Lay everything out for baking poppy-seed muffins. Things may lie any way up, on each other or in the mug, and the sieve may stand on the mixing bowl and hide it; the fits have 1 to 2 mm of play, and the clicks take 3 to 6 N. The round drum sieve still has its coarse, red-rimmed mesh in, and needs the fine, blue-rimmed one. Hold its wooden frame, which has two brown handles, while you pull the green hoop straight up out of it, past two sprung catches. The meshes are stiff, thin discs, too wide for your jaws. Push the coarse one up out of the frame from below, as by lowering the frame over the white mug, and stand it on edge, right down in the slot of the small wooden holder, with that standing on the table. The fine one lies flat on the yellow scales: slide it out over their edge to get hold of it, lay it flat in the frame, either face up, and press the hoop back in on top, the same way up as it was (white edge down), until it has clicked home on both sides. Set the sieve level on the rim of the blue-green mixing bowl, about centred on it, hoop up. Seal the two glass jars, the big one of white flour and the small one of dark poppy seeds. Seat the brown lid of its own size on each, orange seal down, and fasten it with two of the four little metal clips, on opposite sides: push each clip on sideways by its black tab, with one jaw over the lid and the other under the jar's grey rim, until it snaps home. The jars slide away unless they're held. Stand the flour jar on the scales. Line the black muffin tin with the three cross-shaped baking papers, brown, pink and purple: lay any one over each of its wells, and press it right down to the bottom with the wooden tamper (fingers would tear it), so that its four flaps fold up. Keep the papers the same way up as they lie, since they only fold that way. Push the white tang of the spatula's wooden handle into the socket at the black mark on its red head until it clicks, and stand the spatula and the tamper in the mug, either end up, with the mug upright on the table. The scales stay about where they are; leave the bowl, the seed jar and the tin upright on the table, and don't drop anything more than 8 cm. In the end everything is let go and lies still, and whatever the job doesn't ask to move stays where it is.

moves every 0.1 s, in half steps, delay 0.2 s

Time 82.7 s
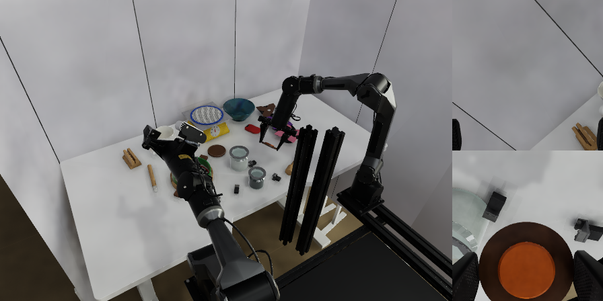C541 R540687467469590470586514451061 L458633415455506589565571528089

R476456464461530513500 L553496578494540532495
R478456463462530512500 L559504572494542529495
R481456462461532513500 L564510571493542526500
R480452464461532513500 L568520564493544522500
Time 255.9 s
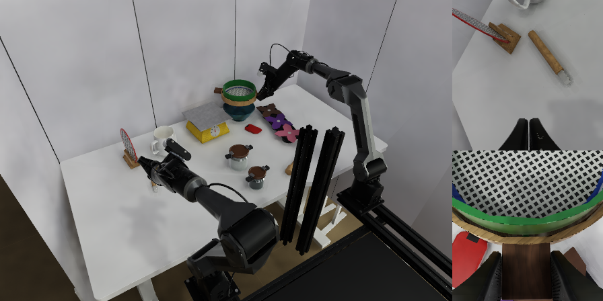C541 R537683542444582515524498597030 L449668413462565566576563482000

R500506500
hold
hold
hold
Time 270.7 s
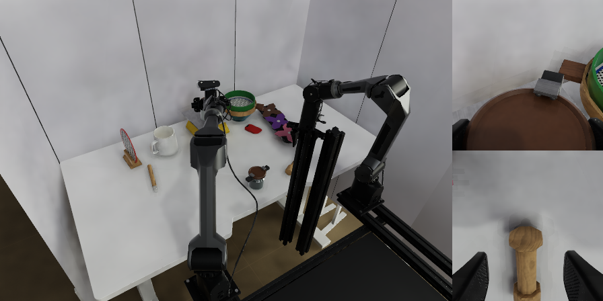C541 R572698477494599487584498446049 L482675520485547587599503515074

L486436515515496498490
L486438515515496498490
L488438511516498501490
L491438506516500501490
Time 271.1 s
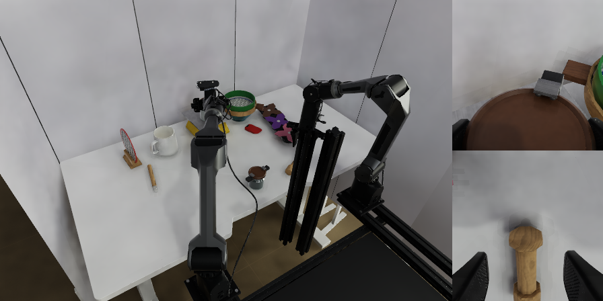C541 R572698477494599487584498446049 L481676521484548586598501518074

L491438504516500501490
L491438504516500501490
L492438505516500501490
L491438504515500502490
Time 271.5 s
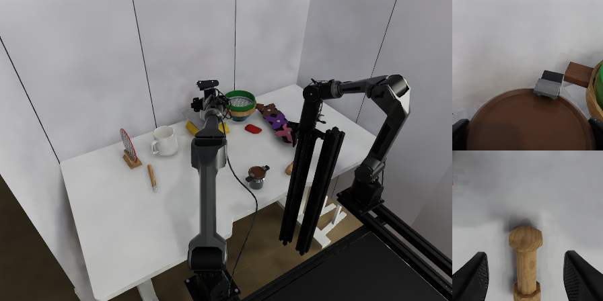C541 R572698477494599487584498446049 L481676522484548586598501518074

L493440503513502501490
L498444503513502501490
L501452503512502500490
L503470502507502500490
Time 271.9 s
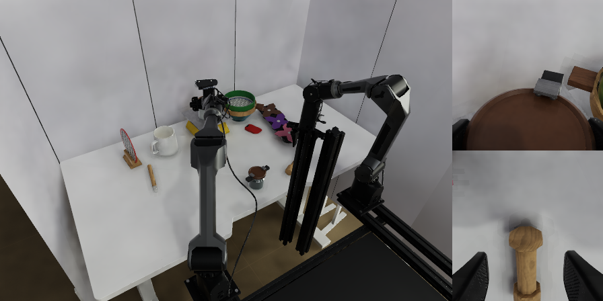C541 R572698477494599487584498446049 L480674522483546587598501519074

L503490502
hold
L500508500
L503508499
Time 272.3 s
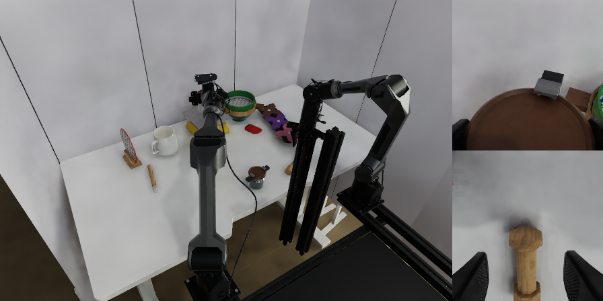C541 R572698477494599487584498446049 L480668523483542589598500518074

L503508499
L500508500
L500506500
L500506500
L500506500
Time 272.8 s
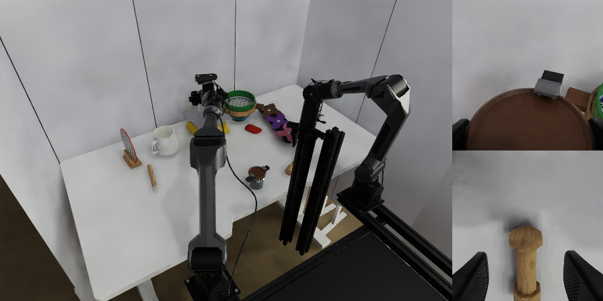C541 R572698477494599487584498446049 L480668523484542589598500518074

L500506500
L500506500
hold
hold
hold
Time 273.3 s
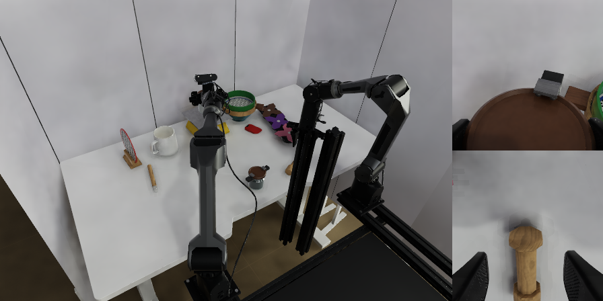C541 R572698477494599487584498446049 L480668523484542589598500518074

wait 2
R496518495490500508500 L502512501
R492536490480500513500 L502526501
R488550485471498520500 L504536500
R482558487470498521500 L506542501
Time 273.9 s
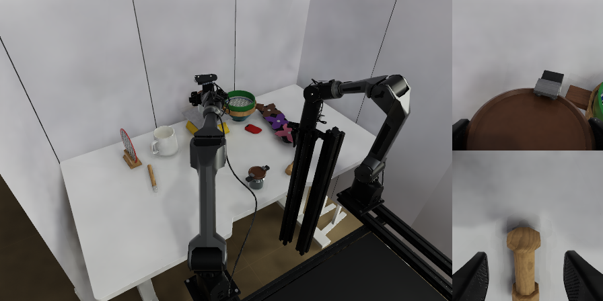C541 R573699476493598484584497446049 L480669523483542589598500518074

R483552489481498516500 L506542501
R484544492490498508500 L506538501
R488530497 L506524501
R491518499 L504512500
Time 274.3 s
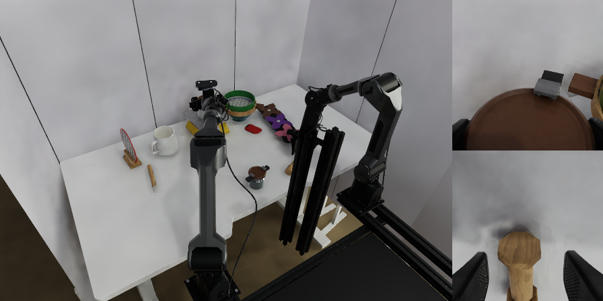C541 R572707474484594470585498447049 L480675523482542589598501519074

R494510499 L504508500
R496508500 L503508499
R496508500 L503510499
R494508501 L503508499
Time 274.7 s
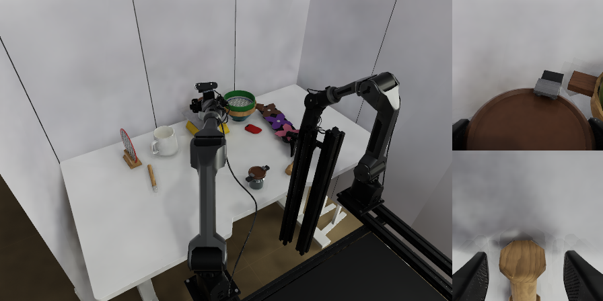C541 R571709474483594470585498447049 L480676523483541589598501519074

R496506500 L503508499497500501514
R497504498 L501508498497500501514
R498502499 L501508498499500502512
L499516497
L495526497493498500500
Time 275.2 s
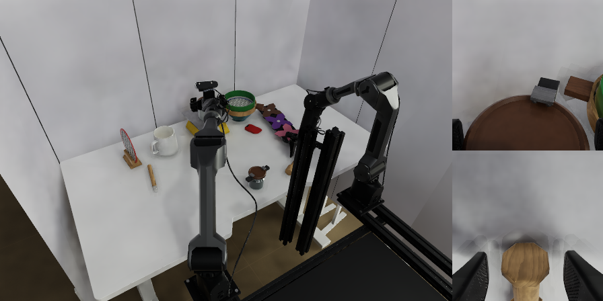C541 R571710474483594470584498447049 L481674523484539591599500517087

L495528497493498500500
L495526497493498500500
R500500500500500500460 L501510484494498499500
R500500500500500500460 L506496471
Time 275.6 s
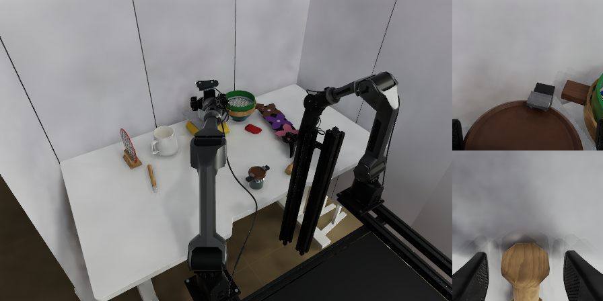C541 R571710474483594469585498447049 L481674523484539591599500517087

R500500500500500500467 L510478461
R500500500500500500473 L511458460
R500474500502500501473 L507462474
R500448500502500501473 L503476488
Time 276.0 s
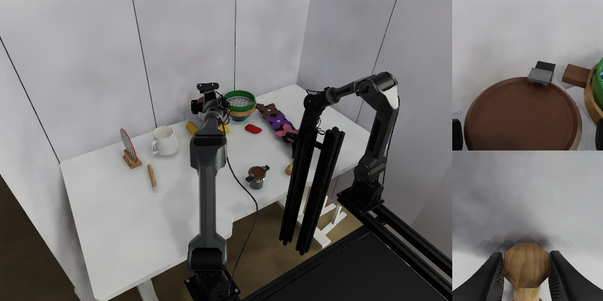C541 R571710474483594469585498447029 L482675519484543589598500518087

R500430504514498508490 L500488496
R500422512528494515490 L499494497
R502432515539490520490 L499492497
R504444517542488519490 L499492497
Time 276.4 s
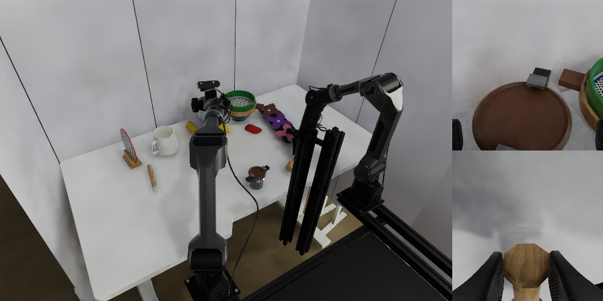C541 R570703474480594473585503447029 L482672517484542589598500518087

R502454520545486519490 L499492497
R501456524545486519490 L500494500
R500456526548484518490
R501458524549484516490
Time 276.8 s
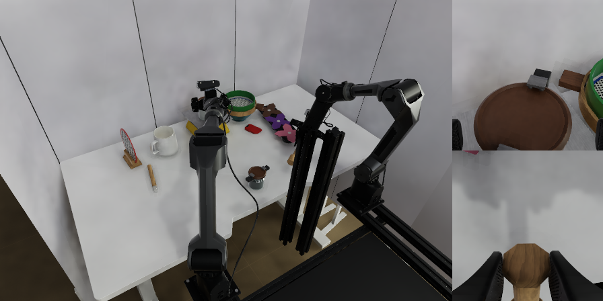C541 R570695475471595491586522455029 L482671516484541590598500518087

R500458526549482516490
R501460529548482514490
R501460529549482512490
R501458529549484512490
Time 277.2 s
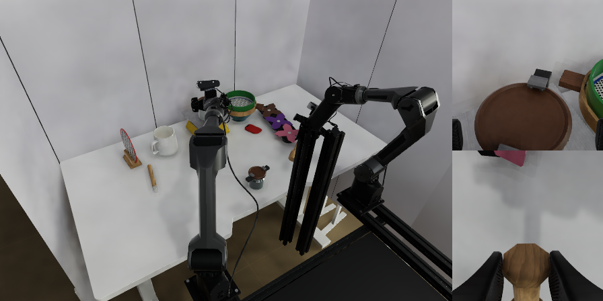C541 R571690478462592510587540470029 L482671516484542590598500518087

R501458529550484510490
R500458531551484508490
R499456532552482507490
R499456532552482507490
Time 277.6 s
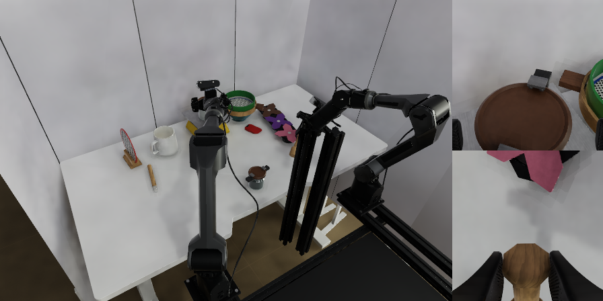C541 R571686481455585528586550488029 L482671516484541590598500518087

R500456533553484505490
R500456533554484503490
R499454532554484503490
R499454532556484502490
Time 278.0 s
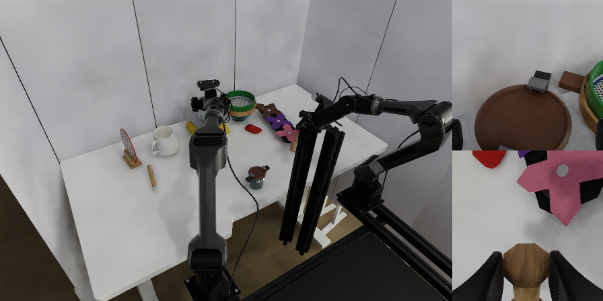C541 R571682486449574544585552509029 L482670516484541590598500518087

R499454532555486499490
R500454533553488498490
R502458534553490495490
R505462534553490491490
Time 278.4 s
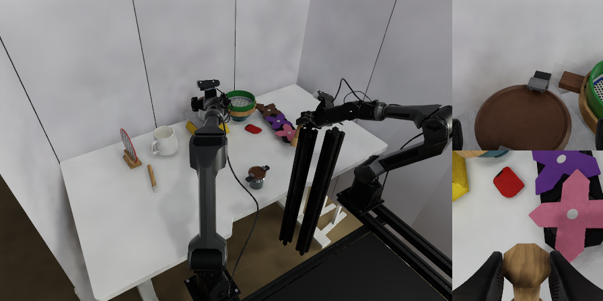C541 R571678490446562557584546530029 L482670516484541590598500518087

R502462534554490489490
R499460535554488489490
R500464538553490486490
R501472536553490483490
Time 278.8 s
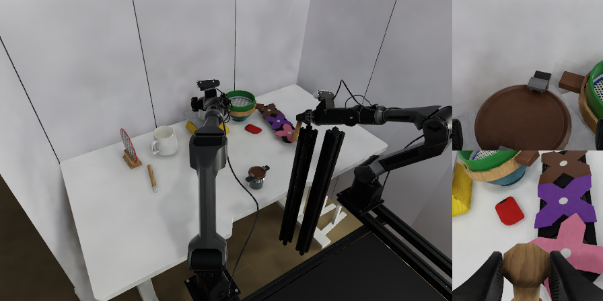C541 R572675494444548567583532546029 L482670516484541590598500518087

R501488529538494484490
R501498522527496486490
R501502517519496488490
R500502514514498492490
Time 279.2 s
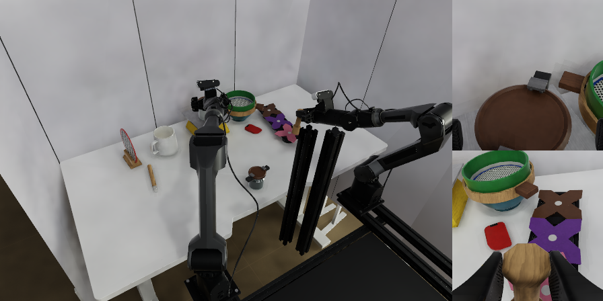C541 R572673499444537574582513556029 L482670516484541590598500518087

R500502514511498493490
R499502513511498493490
R500500512511498493490
R501496510510498495490
